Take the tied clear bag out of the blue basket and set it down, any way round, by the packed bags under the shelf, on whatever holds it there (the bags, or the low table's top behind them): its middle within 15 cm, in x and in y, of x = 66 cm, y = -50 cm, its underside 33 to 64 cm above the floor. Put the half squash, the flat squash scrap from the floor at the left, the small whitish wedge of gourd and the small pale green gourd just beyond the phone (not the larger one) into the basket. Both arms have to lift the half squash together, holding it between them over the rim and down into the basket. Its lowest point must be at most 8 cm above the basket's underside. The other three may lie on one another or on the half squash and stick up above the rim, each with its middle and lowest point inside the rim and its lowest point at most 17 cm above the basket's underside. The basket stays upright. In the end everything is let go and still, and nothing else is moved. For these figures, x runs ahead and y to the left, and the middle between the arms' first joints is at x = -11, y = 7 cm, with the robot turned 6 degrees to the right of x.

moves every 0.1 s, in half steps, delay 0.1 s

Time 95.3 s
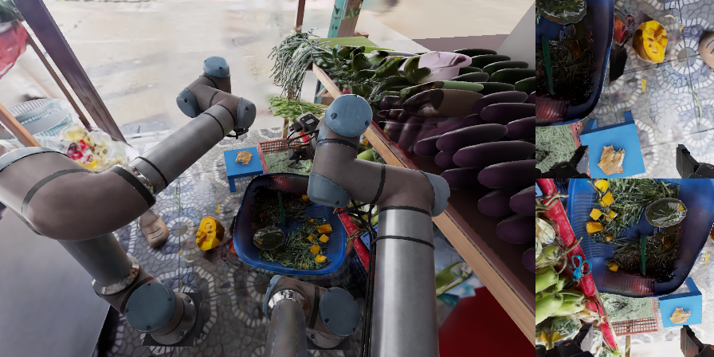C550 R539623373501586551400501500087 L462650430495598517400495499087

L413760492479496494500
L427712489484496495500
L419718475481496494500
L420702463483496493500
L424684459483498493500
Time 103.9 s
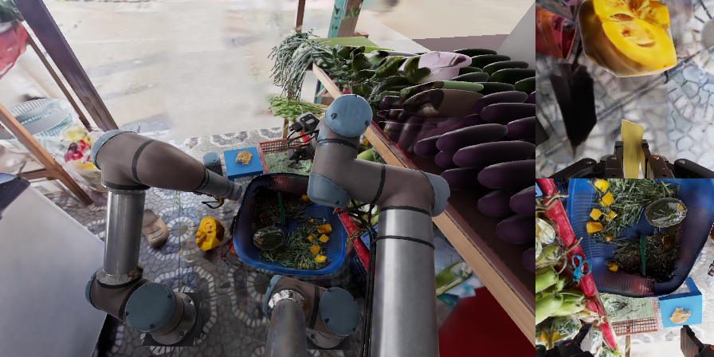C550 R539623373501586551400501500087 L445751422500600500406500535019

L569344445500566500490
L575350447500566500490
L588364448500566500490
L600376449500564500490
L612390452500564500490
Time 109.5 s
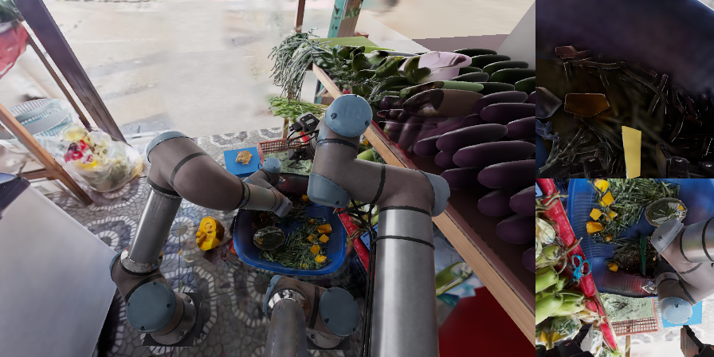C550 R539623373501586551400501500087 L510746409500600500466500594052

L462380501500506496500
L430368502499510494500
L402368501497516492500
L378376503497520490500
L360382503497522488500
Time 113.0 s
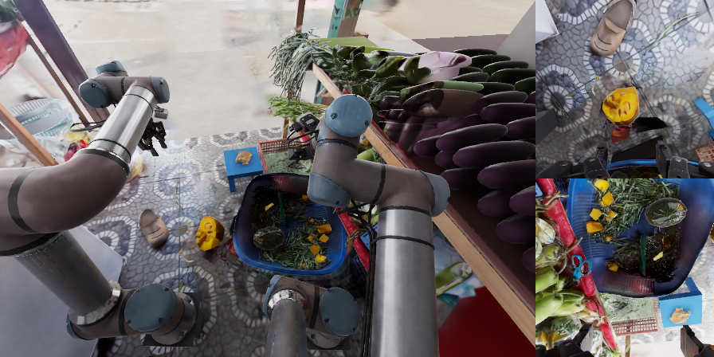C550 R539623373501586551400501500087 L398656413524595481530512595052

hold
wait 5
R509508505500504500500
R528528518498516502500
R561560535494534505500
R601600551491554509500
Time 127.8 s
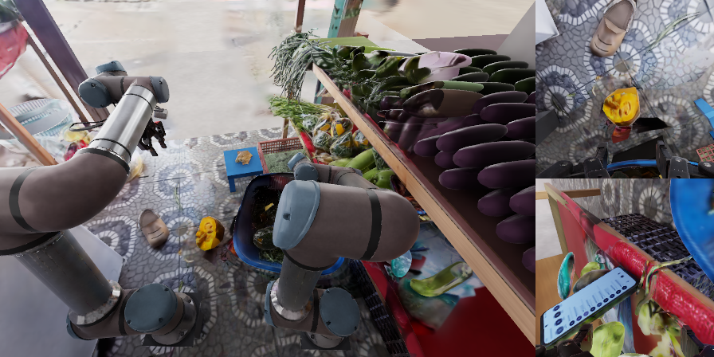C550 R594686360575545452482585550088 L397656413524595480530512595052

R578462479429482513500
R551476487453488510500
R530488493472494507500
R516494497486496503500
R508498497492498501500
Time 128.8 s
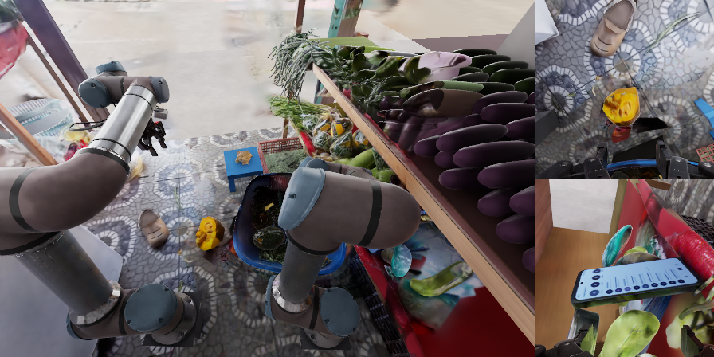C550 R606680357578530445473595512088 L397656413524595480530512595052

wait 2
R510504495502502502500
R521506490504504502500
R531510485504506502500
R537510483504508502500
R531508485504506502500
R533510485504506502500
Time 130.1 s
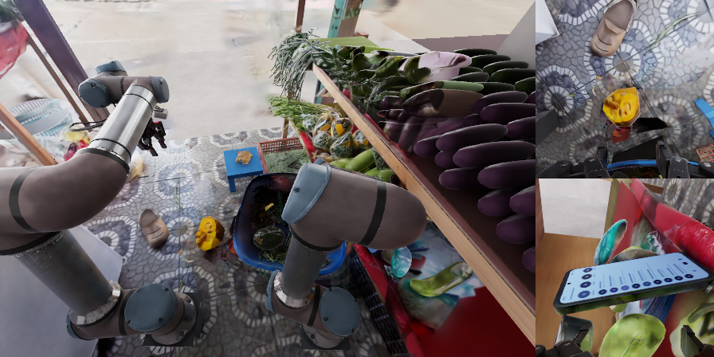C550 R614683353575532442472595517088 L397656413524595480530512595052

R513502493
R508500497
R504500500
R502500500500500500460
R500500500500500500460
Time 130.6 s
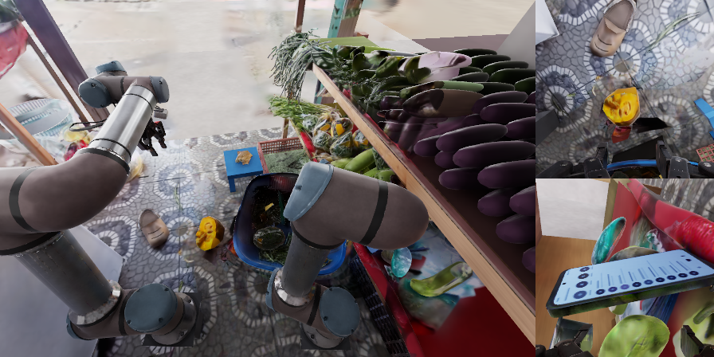C550 R617684352574533441473594519088 L397656413524595480530512595052

R500498500500500500460
hold
R498500500500500500460
R498500500500500500460
R498500500500500500460
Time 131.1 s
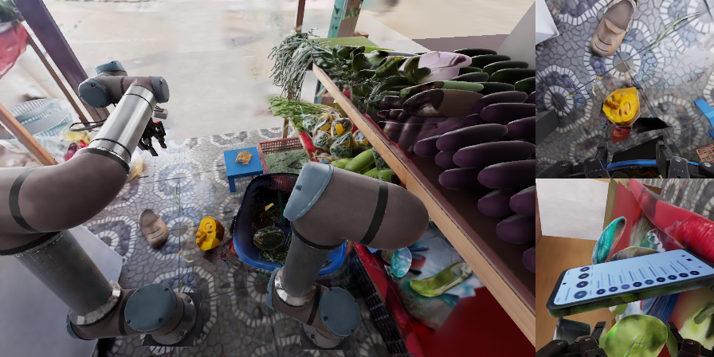C550 R617684351574533441473594519063 L397656413524595480530512595052

R498500500500500500460
R500500502500500500460
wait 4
R488498501500508500490
R476496502500516500490
R464494503500526500490
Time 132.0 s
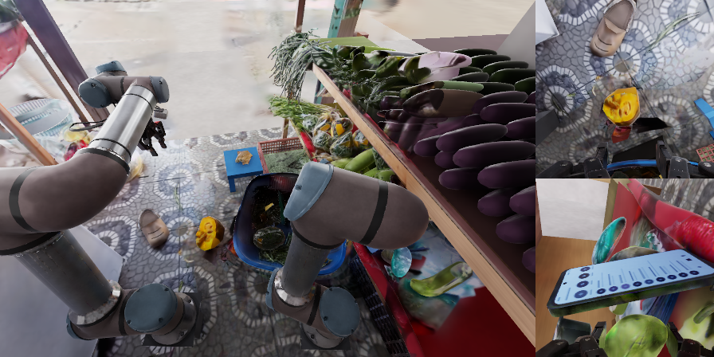C550 R617684352573533440473594519063 L397656413524595480530512595052

R462494503500526500490
R458494504500524500490
R456492504500520498490
R452494504500518496490
R450494505500516496490
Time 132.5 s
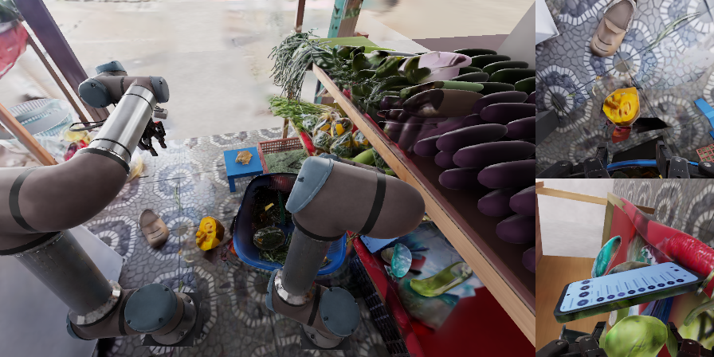C550 R611683352566533432476594522063 L397656413524595480530512595052

R450494505500514496490
R450494505499514494490
R450494503499514494490
R450494503499514494490
R458494502500510496490
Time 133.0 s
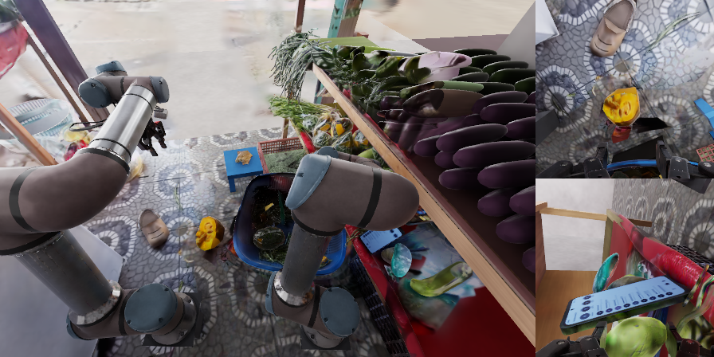C550 R604682353561531427480595524062 L397656413524595480530512595052

R460492500500508496490
R460488498500506498490
R459486494
R457482492
R455482492500504498490
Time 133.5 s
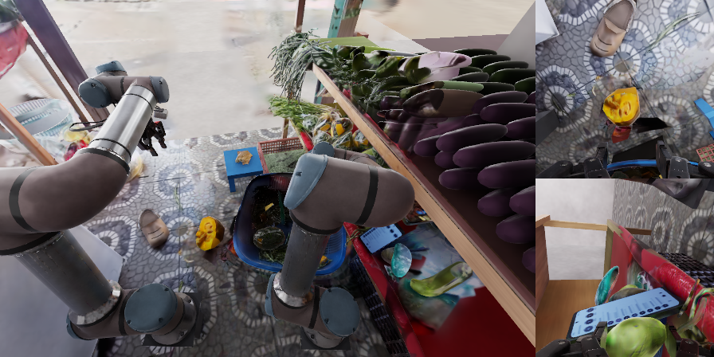C550 R597681353558530425482595525061 L397656413524595480530512595052

R455480490
R453480490
R453480490500502496490
R463484493
R436462486500494500490
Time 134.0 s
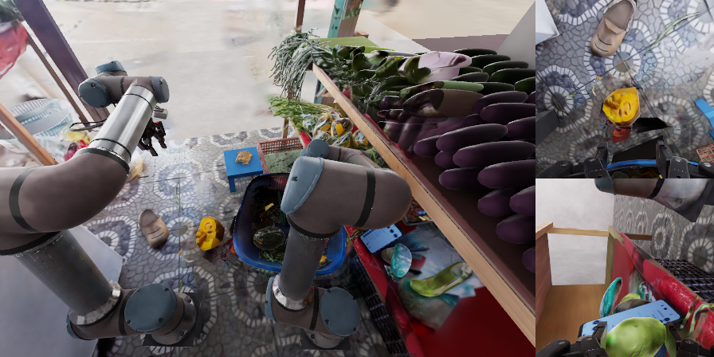C550 R591678352558530424483595525061 L397656413524595480530512595052

R408442480500486502490
R379422475500480504490
R359408471500474504490
R348402468501472506490
R383424473500478504490
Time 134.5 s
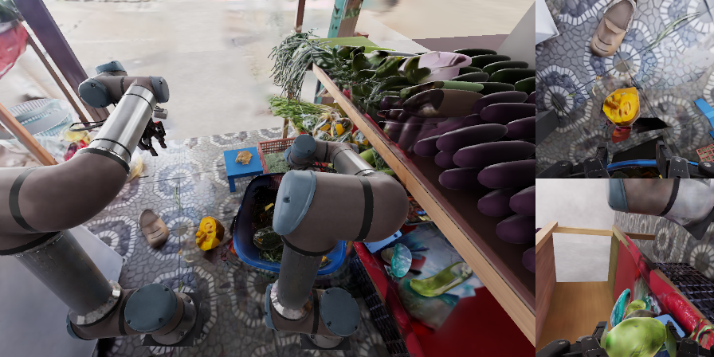C550 R576670350563530428481595524061 L397656413524595480530512595052

R381422471500478504490
R377420471498476504490
R365412468498474504490
R352404467499472506490
R385424472500478504490
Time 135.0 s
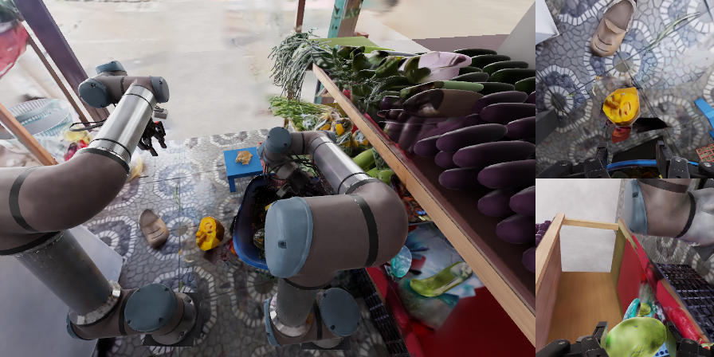C550 R559659346570531436477595521061 L397656413524595480530512595052

R381422473500478504490
R416444480500484504490
R440460485500488502490
R467476489500494502490
R483486493
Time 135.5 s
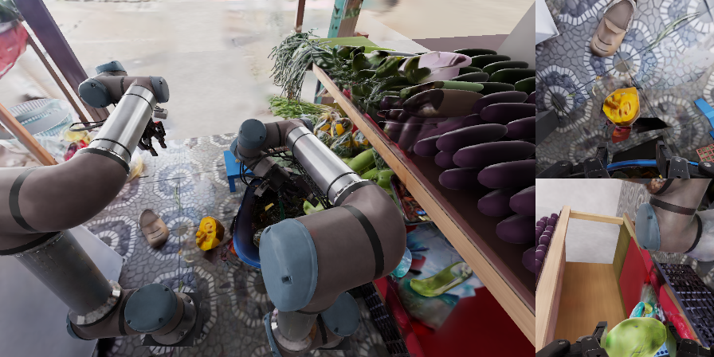C550 R542648343576533444472594518061 L397656413524595480530512595052

R493492495
R498496496
hold
hold
hold
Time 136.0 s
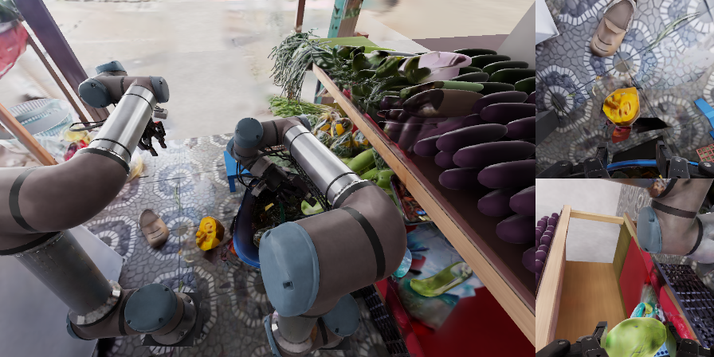C550 R540646342576533445471594518061 L397656413524595480530512595052

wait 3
R499510508
R496530524500500504490
R493564553501502508490
R490606585501502514490
R486648616504504520490
R487688642506506526490
R491722662509506529490
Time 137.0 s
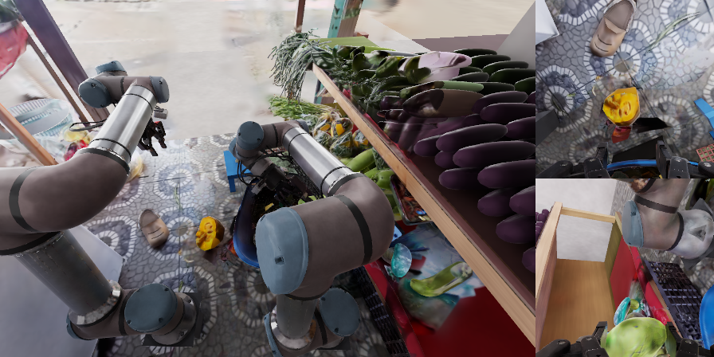C550 R539654349575537445468593518061 L397656413524595480530512595052

R494680629506504524490
R500700637508504525490
R507716640509502527490
R508674612508502521490
R513698619508502523490
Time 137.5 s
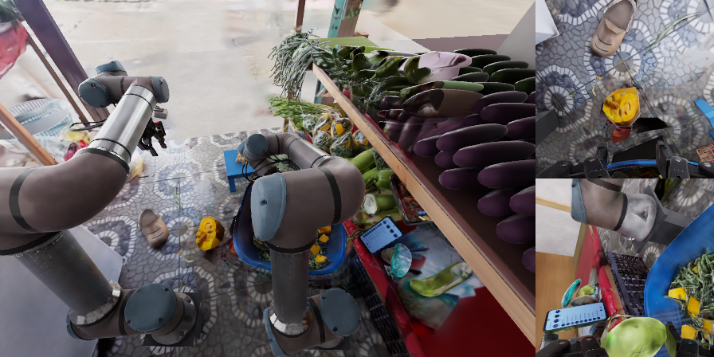C550 R538687372567550445455586523061 L397656413524595480530512595052

R519710619510500523490
R525726620510500525490
R521680595508500519490
R524676586508500519490
R525660574508498517490
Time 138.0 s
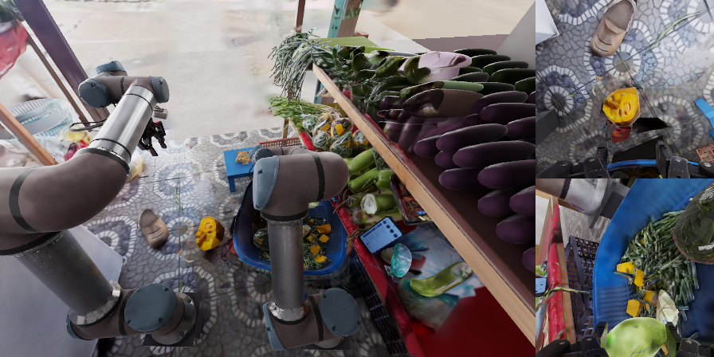C550 R541717389560560447445579527061 L397656413524595480530512595052

R524646566507498515490
R521616550507498511490
R513580535505498508490
R508548521
R503526512
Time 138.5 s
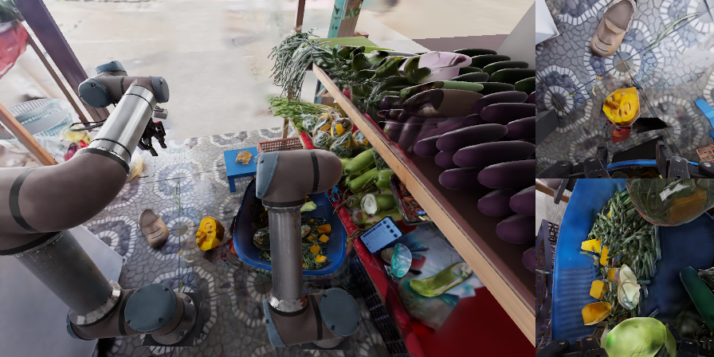C550 R544736397556566450440574530061 L397656413524595480530512595052

R501512506
R500506504
hold
hold
hold
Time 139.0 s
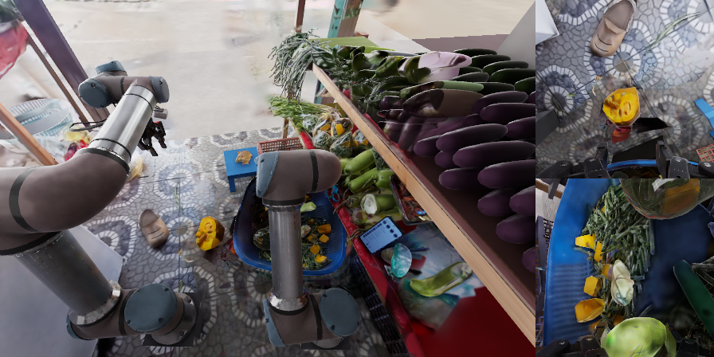C550 R544739398556566450439574530061 L397656413524595480530512595052

hold
R500498498500502500527
R500498498500502500527
R500498498500500500527
R500498500500500500527
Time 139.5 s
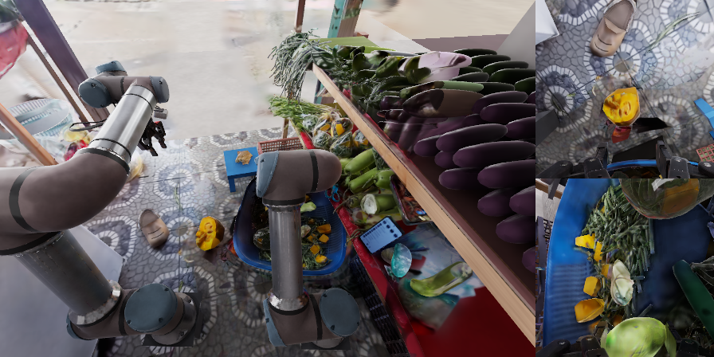C550 R544739398556566450439574530063 L397656413524595480530512595052

R500500500500500500523
R500500500500500500508
hold
hold
hold
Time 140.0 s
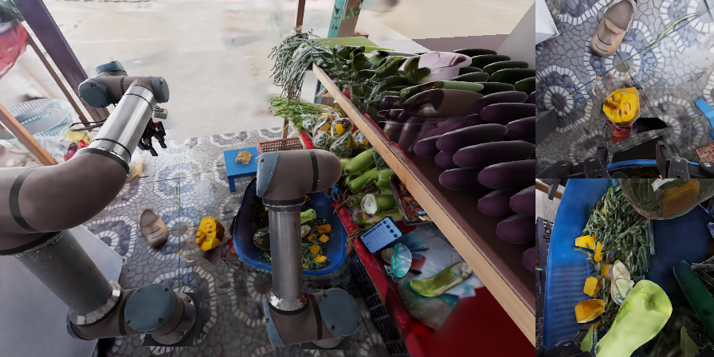C550 R544739398555566450439574530088 L397656413524595480530512595052

hold
hold
hold
hold
R483484516
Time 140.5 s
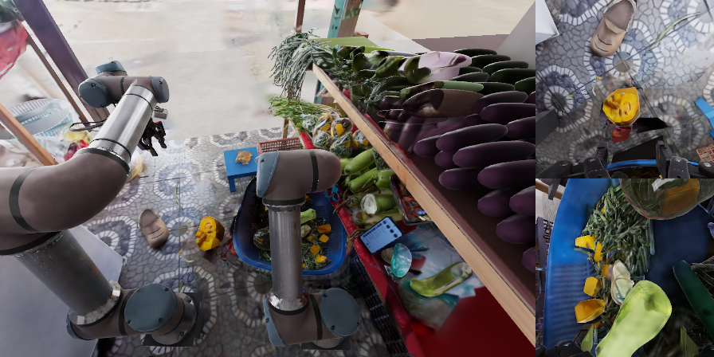C550 R544739398555566450439574530087 L397656413524595480530512595052

R467470531
R448434549500492500500
R431408561500484500500
R437396556500476500500
R444390549500470500500
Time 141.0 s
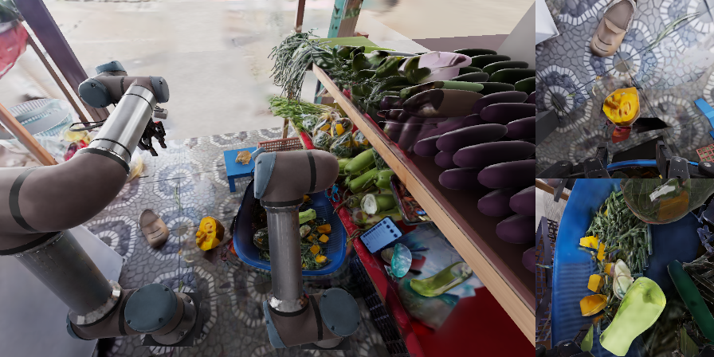C550 R540734402556566451439573529087 L397656413524595480530512595052

R461414534500476500500
R476440520500482500500
R485466511500490500500
R492482505
R496492502
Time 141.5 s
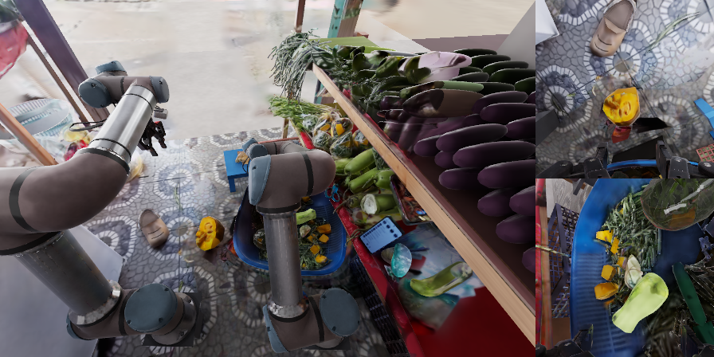C550 R534721408561566457436573522087 L397656413524595480530512595052

R498496502
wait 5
R498502496
R489502493506502497500
R476504484513504493500
R461506473523508488500
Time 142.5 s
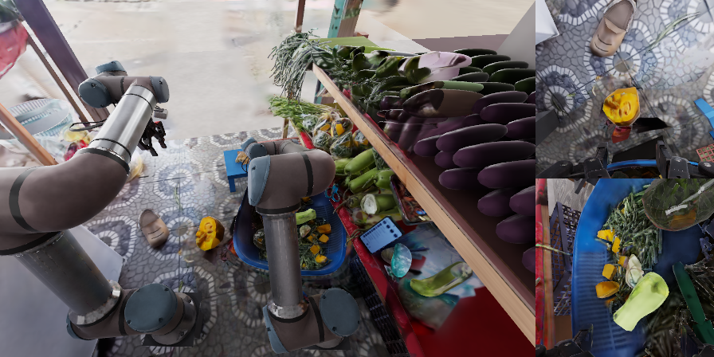C550 R533720409562567459436573522087 L397656413524595480530512595052

R446506461533512485500
R433508450541516482500
R422510437550518479500
R413510426558520479500
R408512414564522480500
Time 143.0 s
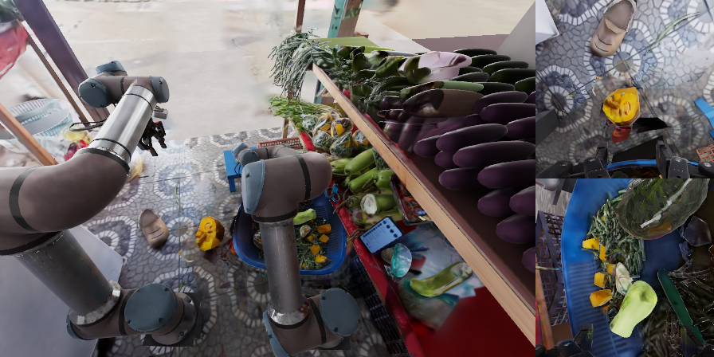C550 R524721403565568466444573538087 L397656413524595480530512595052

R405512404571526481500
R406512396573528483500
R410512390577530487500
R415512383577530491500
R423512381578530495500
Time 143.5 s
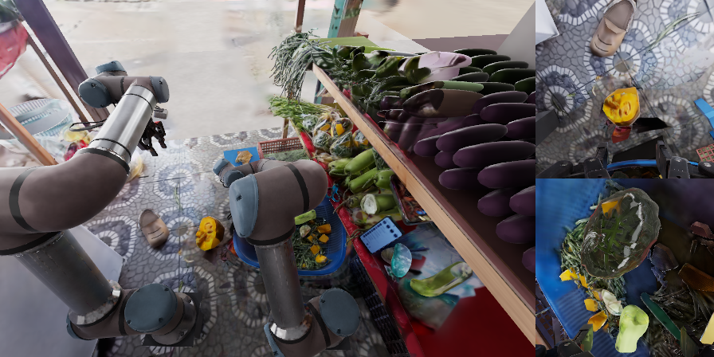C550 R512722391568570481456561566087 L397656413524595480530512595052

R431512380576530497500
R439512383572530501500
R448510388569528504500
R456510396563526506500
R465508407555524507500
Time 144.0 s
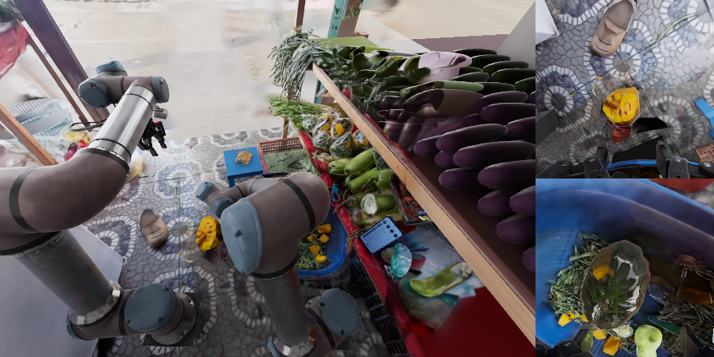C550 R500724372568573501471527592087 L397656413524595480530512595052

R474506418547520508500
R482506433539516508500
R487504451529512505500
R493504468518508504500
R496502482510504503500
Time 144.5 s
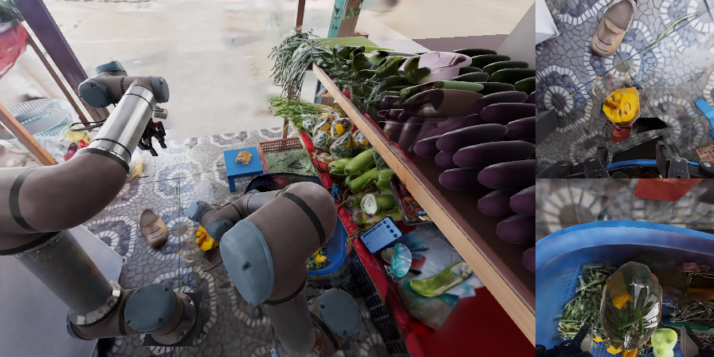C550 R495725360566574511479503598087 L397656413524595480530512595052

R499502490
R501502494
R502500496
hold
hold
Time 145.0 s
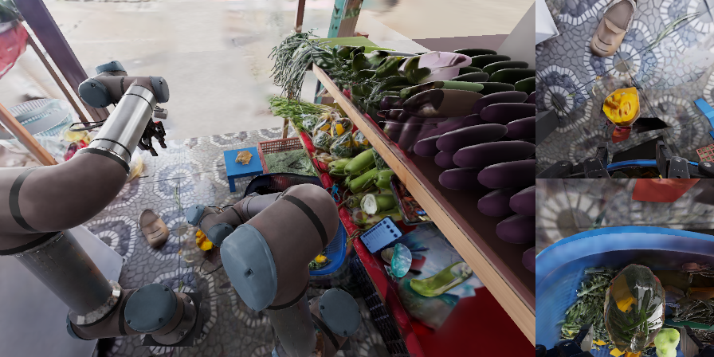C550 R495725359566574513481500598087 L397656413524595480530512595052

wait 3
R508510503
R516518505
R523528506
R529534507
R533536507500498498500
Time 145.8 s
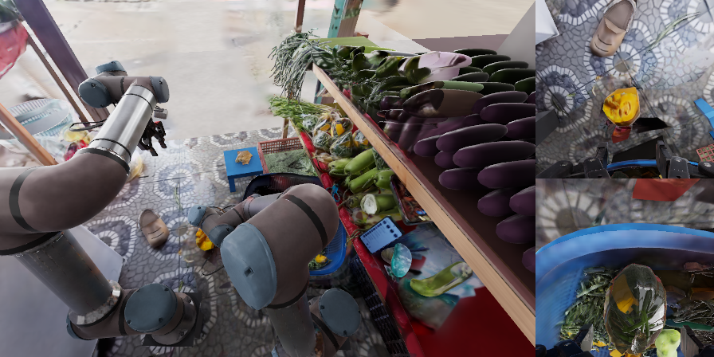C550 R497727359565575513480500598087 L397656413524595480530512595052

R533538507
R535538507
R535538507
R535538507500498500500
R535538507
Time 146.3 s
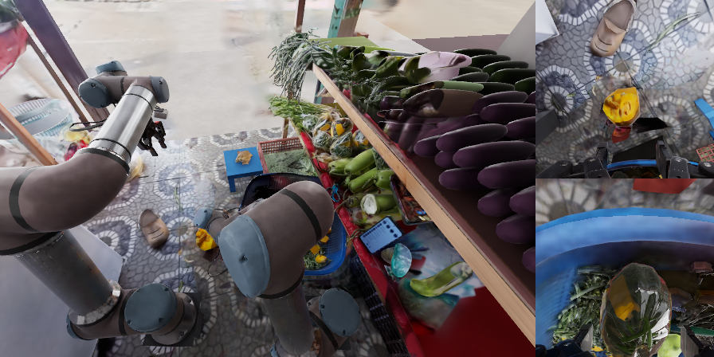C550 R501731360566574514480500598087 L397656413524595480530512595052

R535538507498496500500
R535538507
R535538507
R535538507
R535540507
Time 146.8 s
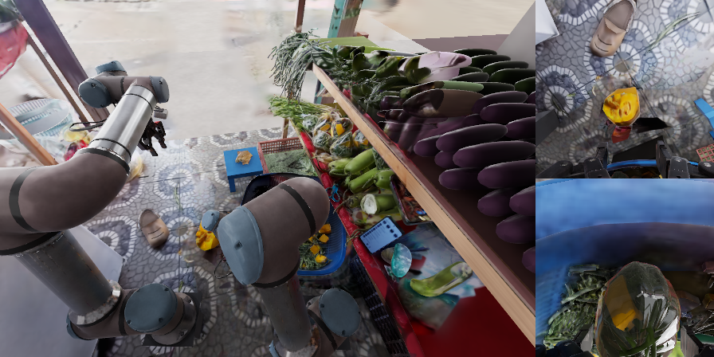C550 R506737361565574515478500598087 L397656413524595480530512595052

R535538507500498500500
R527530506
R518520504
R512512503500498500460
R506508501500500500460
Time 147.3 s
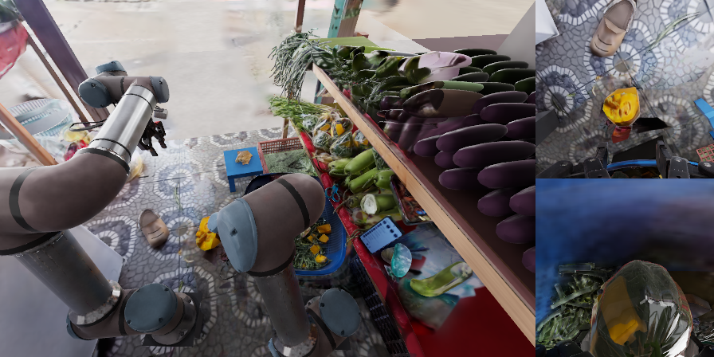C550 R510742362565575515477500597087 L397656413524595480530512595052

R504504502500500498460
R504504500
R504502500500500498460
R504502500500500500460
R502502500500500500460
